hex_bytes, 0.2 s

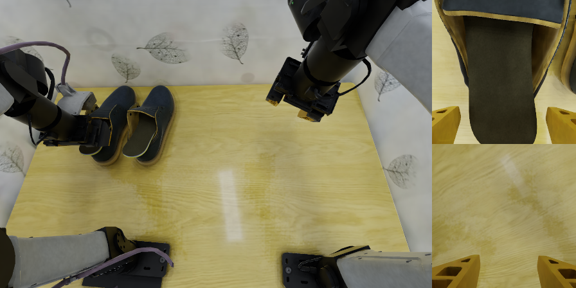R 135 363 244, -6 98 19, 88 14 -45, 46. L -332 457 220, -2 99 10, 100 2 -2, 68. Camera 562, -4 91 41, 100 4 0

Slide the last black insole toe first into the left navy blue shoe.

8008008008008008008417DE7FB6B781080D802459
